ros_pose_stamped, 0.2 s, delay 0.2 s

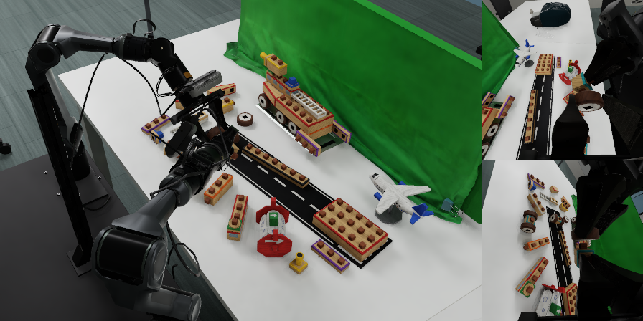R 257 -70 230, 62 59 -51, 66 -6 75, 13. L 268 -16 239, 16 -75 -65, -99 -14 -9, 50. Camera -192 -832 994, 41 62 -67, 84 -55 0
right_pose: {position: {x: 0.2567, y: -0.0703, z: 0.2302}, orientation: {x: 0.538, y: 0.682, z: 0.489, w: 0.072}}
right_gripper: {position: 0.0130}
left_pose: {position: {x: 0.2684, y: -0.0158, z: 0.2387}, orientation: {x: 0.673, y: -0.609, z: 0.342, w: 0.245}}
left_gripper: {position: 0.0505}

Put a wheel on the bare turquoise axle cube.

right_pose: {position: {x: 0.2566, y: -0.0702, z: 0.2304}, orientation: {x: 0.538, y: 0.682, z: 0.490, w: 0.071}}
right_gripper: {position: 0.0000}
left_pose: {position: {x: 0.2702, y: -0.0181, z: 0.2350}, orientation: {x: 0.674, y: -0.610, z: 0.338, w: 0.244}}
left_gripper: {position: 0.0092}
